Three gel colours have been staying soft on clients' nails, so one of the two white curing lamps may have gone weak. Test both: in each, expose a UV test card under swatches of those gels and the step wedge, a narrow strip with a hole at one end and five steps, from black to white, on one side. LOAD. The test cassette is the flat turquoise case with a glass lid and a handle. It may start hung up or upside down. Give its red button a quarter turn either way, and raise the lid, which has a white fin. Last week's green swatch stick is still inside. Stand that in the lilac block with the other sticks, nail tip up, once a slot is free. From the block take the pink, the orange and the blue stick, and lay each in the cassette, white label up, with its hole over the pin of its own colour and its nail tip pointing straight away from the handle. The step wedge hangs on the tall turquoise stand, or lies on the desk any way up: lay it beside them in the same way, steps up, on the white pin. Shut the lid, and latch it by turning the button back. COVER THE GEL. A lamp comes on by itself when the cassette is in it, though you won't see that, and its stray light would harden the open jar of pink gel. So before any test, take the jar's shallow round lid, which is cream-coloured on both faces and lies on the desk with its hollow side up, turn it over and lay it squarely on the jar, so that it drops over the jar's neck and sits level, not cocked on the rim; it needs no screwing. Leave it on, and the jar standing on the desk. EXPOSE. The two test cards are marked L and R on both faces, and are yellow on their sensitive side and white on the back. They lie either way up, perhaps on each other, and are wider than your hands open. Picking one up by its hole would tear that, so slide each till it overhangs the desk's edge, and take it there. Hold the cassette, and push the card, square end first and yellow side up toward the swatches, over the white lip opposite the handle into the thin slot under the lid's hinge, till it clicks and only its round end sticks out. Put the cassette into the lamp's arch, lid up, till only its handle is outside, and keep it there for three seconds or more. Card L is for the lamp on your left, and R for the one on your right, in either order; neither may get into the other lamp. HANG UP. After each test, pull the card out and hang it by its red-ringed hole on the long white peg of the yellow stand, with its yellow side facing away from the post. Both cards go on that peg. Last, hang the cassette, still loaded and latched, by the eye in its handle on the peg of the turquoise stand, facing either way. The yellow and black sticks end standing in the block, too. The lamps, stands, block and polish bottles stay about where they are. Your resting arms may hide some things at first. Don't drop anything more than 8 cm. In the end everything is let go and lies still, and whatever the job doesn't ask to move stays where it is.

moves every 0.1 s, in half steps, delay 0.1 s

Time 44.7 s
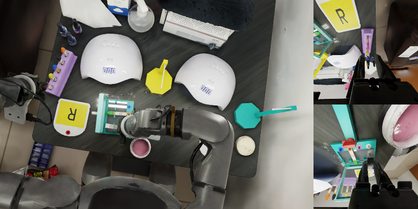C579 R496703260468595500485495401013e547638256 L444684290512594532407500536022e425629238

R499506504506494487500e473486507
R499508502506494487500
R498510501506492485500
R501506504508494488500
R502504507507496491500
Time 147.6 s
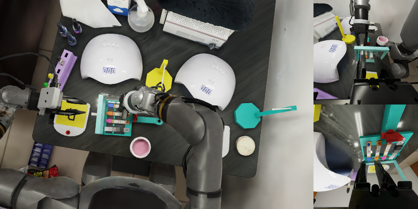C579 R495703278457590502485495401019e537625257 L473684273592538493494495400018e425642239

R487486496491512526500 L498534477509502498500
R487490496493508519500 L499524483506502500500
R487486496491510525500 L497514489
R485482494489514532500 L496510493
R483476495487518540500 L498510493
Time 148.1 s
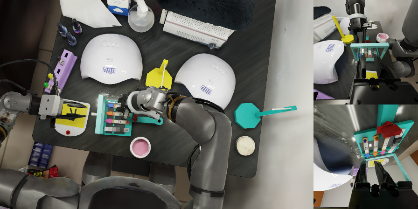C579 R493702277443582501478486403019e543628257 L473687271593537494493502400018e425644239

R479472492486518542500 L498508491
R478468496486518542500 L498508491
R480466497488518542500 L498506493
R482464497488518544500 L497504497
R485460500490518545500
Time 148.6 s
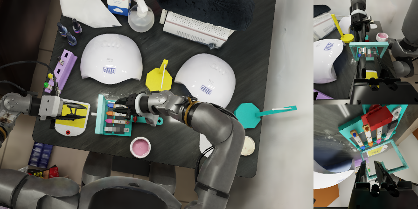C579 R491697276422563503470468410019e552633255 L473688270593537494493501400018e425644239

R487456503490518543500
R488454505492518543500
R490452506491518545500e533534478
R493450509491520545500
R494460507496512530500
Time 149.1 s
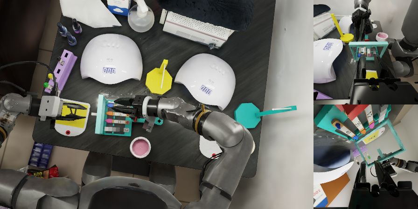C579 R491691277408538513469451418019e559640251 L473688270593537494493501400018e425644239

R494458507496512530500
R496460505495514534500
R498466506496512530500
R498462508496510528500
R498462508496512528500
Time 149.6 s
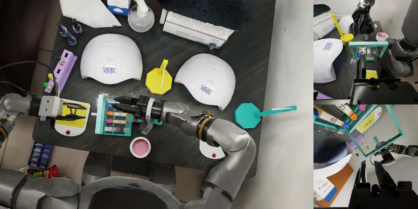C579 R491685278404519521472442424019e563645248 L473688270593537494493501400018e425644239

R500464506494514529500
R501464504496512530500
R503466505496510528500
R504468507497510526500
R503470505495510524500
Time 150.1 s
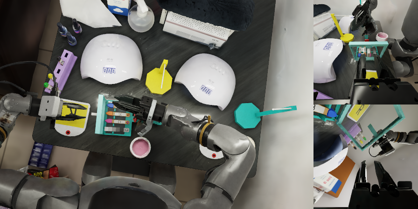C579 R492681279404503529477434428019e565649245 L473688270593537494493501400018e425644239

R503472505496510522500
R503472503497508520500
R503474503497506520500
R504476501497506520500
R504478501497506518500
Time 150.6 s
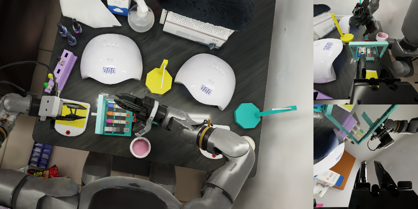C579 R493677280407492535481429432019e565651243 L473688270593537494493501400018e425644239

R502478501498506516500
R504480501498506516500
R506480502497506518500
R506480502497506518500
R506480502497506518500
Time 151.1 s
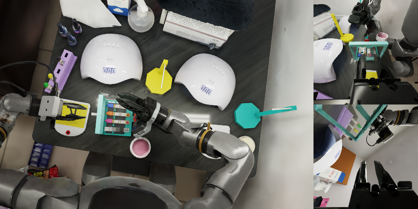C579 R495675280410484539485426435019e566653242 L473688270593537494493501400018e425644239

R504480501497506518500
R504480499497506518500
R502482499498506514500
R501484498499502510500
R498486499500500506500
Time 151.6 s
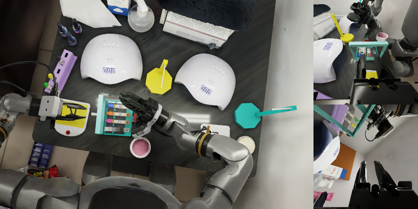C579 R496674281413477544488423437019e566655240 L473688270593537494493501400018e425644239

R498490499
R498490499
R498490499
R497492497
R499496498
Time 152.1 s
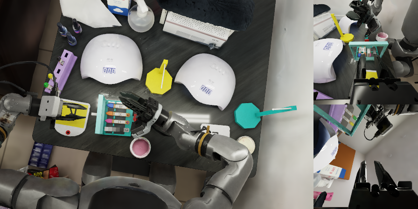C579 R496672281414476544489423437019e566655240 L473688270593537494493501400018e425644239

hold
hold
hold
R510494501496508513500
R522486504493514525500
R521484506494514523500
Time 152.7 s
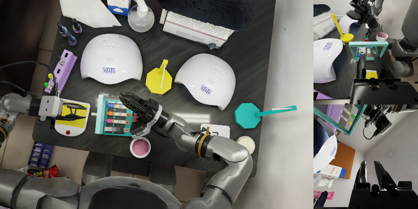C579 R497672281416472547492422439019e566656239 L473688270593537494493501400018e425644239

R521482506495512524505
R525482507495514526505
R525486507495514526500
R525484507497514524500
R528484506495514524500
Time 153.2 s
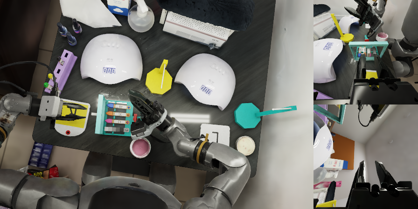C579 R502669282428460557500418443024e567661235 L473688270593537494493501400018e425644239

R529484506495516526500
R529484506495516526500
R531486509497516524500
R531486507497514524500
R520490503497510518500
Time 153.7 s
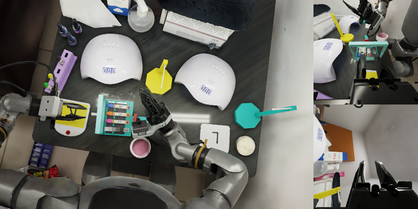C579 R509666283443451566508417445024e567664231 L473688270593537494493501400018e425644239

R522490504497510518500
R524490503497510520500
R530490504496512522500
R520492503497510518500
R520492503497510518500
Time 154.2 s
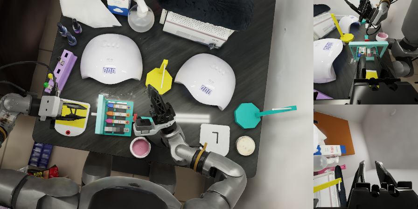C579 R516664285459445573516417447024e566666228 L473688270593537494493501400018e425644239

R526492503498512520500
R532492503498512522500
R524494503499510518500
R522494502497510518500
R525494501497510520500
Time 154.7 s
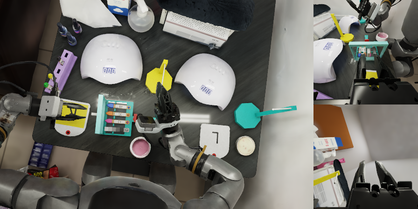C579 R522663286474442577522419446024e566668226 L473688270593537494493501400018e425644239

R531494502498512522500
R524494503499510518500
R525496501499508518500
R527496501498510520500
R529496500497510524500
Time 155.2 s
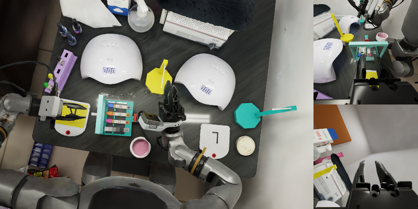C579 R529662287490440580528421445024e565670223 L473688270593537494493501400018e425644239

R525496501498510520500
R525496501499510518500
R527498501500510521500
R531498500500510523500e489514480
R527498501498508520500e488514482
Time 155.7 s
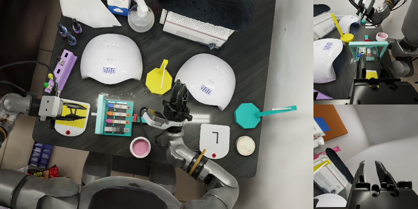C579 R536661288507441580534426442024e564671221 L473688270593537494493501400018e425644239

R527498501499508518500
R525496501501508517500
R529500500500510521500
R527500499500510521500
R527502499500510521500
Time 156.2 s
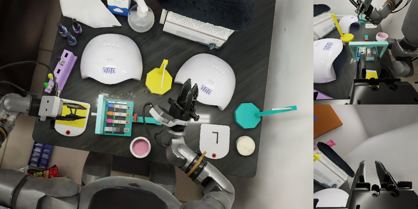C579 R542661288521443579539430440024e562673219 L473688270593537494493501400018e425644239

R527502499500510521500
R529502500500510521500
R527504499501508519500
R528504497503508519500e483512485
R528506497502508521500e482514484
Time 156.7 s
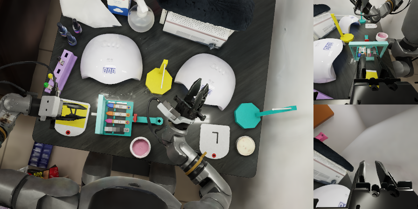C579 R551662288538448576544437435024e560675217 L473688270593537494493501400018e425644239

R530502498503510519500
R527500499501510517500
R527506499501508519500
R528508497500508521500
R528508497502508521500
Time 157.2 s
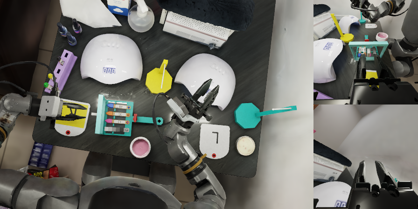C579 R558663288552454572546445430024e557676216 L473688270593537494493501400018e425644239

R526508497502510521500
R526508497503510519505
R528512495503510519505
R528512495503508519500e482510491
R528512495503508519500e479510492
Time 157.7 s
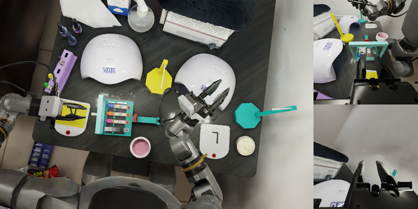C579 R566664288565461565547454425028e556677216 L473688270593537494493501400018e425644239

R526508497503508518500
R526506497504510516500
R526514497503508519500
R526512497503508519500
R513508497503504513500
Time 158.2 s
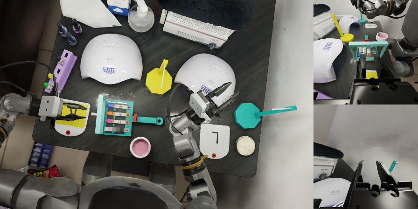C579 R573667286576470558546462420028e553679215 L473688270593537494493501400018e425644239

R511508499503504513500
R515510498504506514500
R522514496506508516500
R522512496505508518500
R513506499504504514500
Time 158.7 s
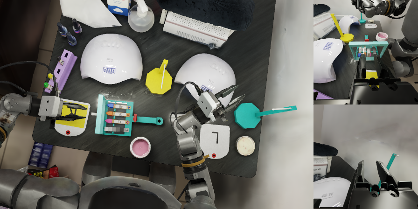C579 R579670285583478551544469416028e551679215 L473688270593537494493501400018e425644239

R511508499505506512500e484504504
R513510499504506514500e482504505
R519510497506508514500
R521508498506508514500
R510508501505504512500
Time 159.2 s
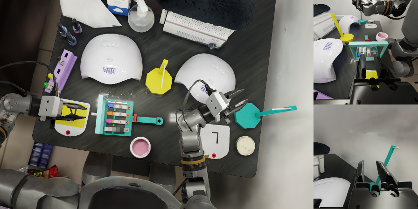C579 R585673283589487543540476411028e549680216 L473688270593537494493501400018e425644239

R508510500503504511500
R511512499504504514500
R515516498506506516500
R516516496506508516500
R508510500505504512500
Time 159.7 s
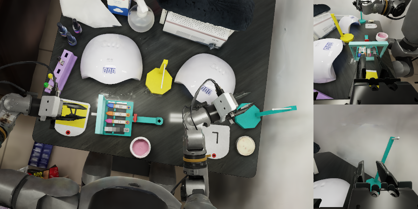C579 R590676281593496536535483408028e548680217 L473688270593537494493501400018e425644239

R508512500505506512500
R511514499504506514500
R513518497504508516500
R514518496504508516500
R506514500505506512500
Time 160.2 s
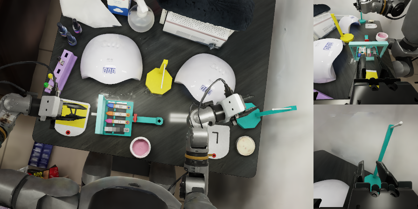C579 R594680279596506528529488405028e548679219 L473688270593537494493501400018e425644239

R506514500505504512500
R507516498505506512500
R509518496504506514500
R509518498504506514500
R506516500505506512500
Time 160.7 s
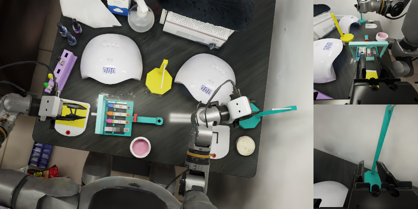C579 R598685276597515521522492403028e547679220 L473688270593537494493501400018e425644239

R504514501504504509500
R504512501504504509500
R501510502504504507500
R501510504504502507500e489500509
R498508506503502505500
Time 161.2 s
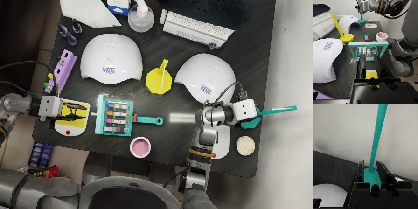C579 R601689274596524513515496401028e547679221 L473688270593537494493501400018e425644239

R501504504501500504500
R500500506501500502500
R498502508503498503500
R495500511503498503500
R495502511
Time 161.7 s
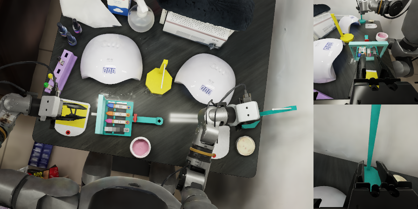C579 R603692272595529509510497401028e546679222 L473688270593537494493501400018e425644239

R495502511501498502500
R495502511503498503500
R495502509503498503500
R495502509503498503500
R495500511
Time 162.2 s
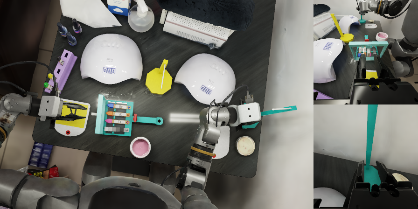C579 R604694271594532507508498400028e546679223 L473688270593537494493501400018e425644239

R495502511501498502500
R495500511503498503500
R495500511503498503500
R495498511
R494496515
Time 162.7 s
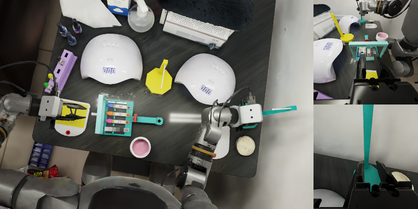C579 R605696270593536504505499400028e546679223 L473688270593537494493501400018e425644239

R491494516
R492492514
R491490516503494497500
R491490516503494497500
R492492514
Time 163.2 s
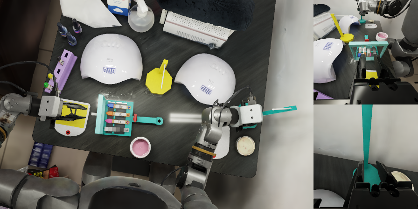C579 R605696270593536504505499400028e546679223 L473688270593537494493501400018e425644239

R495494509
R499496504
hold
hold
hold
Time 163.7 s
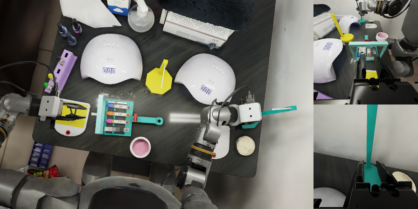C579 R604695271593535506506500400028e546678224 L473688270593537494493501400018e425644239

hold
R504500501 L513504499
R508502502 L523508498
R510504501500502500500 L532510497499502498500
R513504499 L534510497
R513504499498504499500 L534510497
R511502499 L524506496
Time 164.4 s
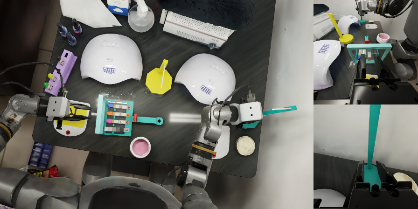C579 R605695272594535506506501400028e546678224 L478690270593536494493501400018e425645239

R511504499 L526504497501502504500
R513504497 L530500498502500509500
R515504498 L535500495501500513500
R513504497 L533500495500500515500
R513504499 L533504495500502515500
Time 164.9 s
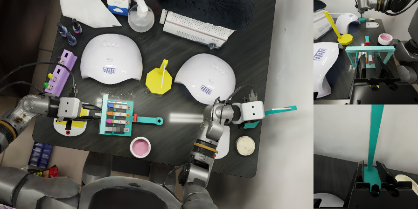C579 R607696272594534505506500400028e547677225 L484691270591542494493501400018e426644240

R511504499 L533508495500502515500
R511504499 L533510495500500516500
R511504497 L533510493500500515500
R511504499 L533514493500502515500
R511504499 L531516494500502515500
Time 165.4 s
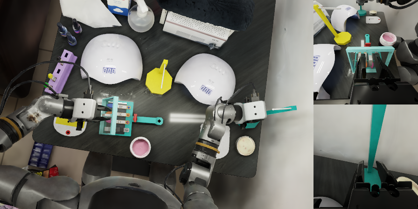C579 R609696273594534505506500400028e548677226 L489692269586551495493501400018e426643242

R509504498 L531518494501502517500
R509504496 L529518494501500517500
R509502498 L526520495501500517500
R507502498 L524524496502500515500
R505502497 L524526496502502515500
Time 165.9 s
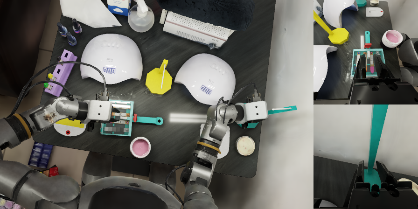C579 R610697273594534505506500400028e549677226 L496696269579562495493501400018e429645246

R505502497 L524524496502502515500
R505502497501502502477 L519524497501502517500
R505502497501502502477 L516528496501500517500
R502502499500502500489 L516530496501500517500
R502502501500500500494 L515526498502502515500
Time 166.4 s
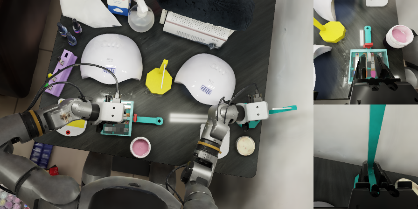C579 R611697272594535504504500400012e549677226 L500703268571571495493500400018e432649250

R501500502500500500494 L513522499504502516500
R501500502500498500494 L508520500504502516500e518518511
L504514499504502509500e511516505
L505506504
L503502503
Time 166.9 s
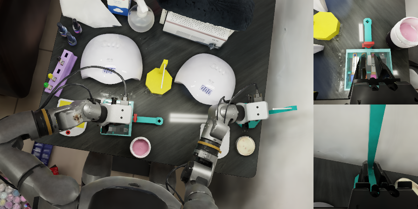C579 R611697272594535504504500400012e549677227 L502708268563577495493500400018e435652252

L503504503
R502500507500490500490 L504504501
R505500512500484500490 L502504501
R504500516500478500490
R503498518500478500490
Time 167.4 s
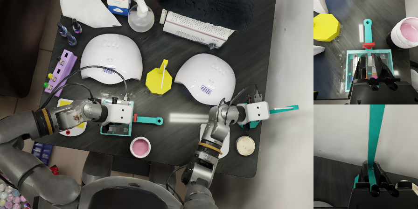C579 R611697273593535508509500400012e550677225 L502708268564577495492501400019e436653252

R501498517500478500490
R501498519502476501490
R500498521502474501490
R498498522502476501490
R498498522502476501490
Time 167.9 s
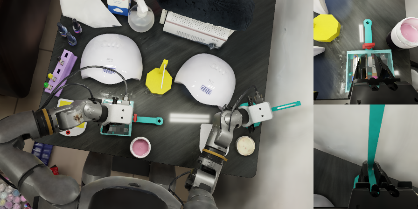C579 R613697275591534522524499403012e552677221 L502708268564577496492501400019e436653253

R499498525504476501490
R497500524503474503490
R497500524503476503490
R497500512502486501519
R499500504502494501519
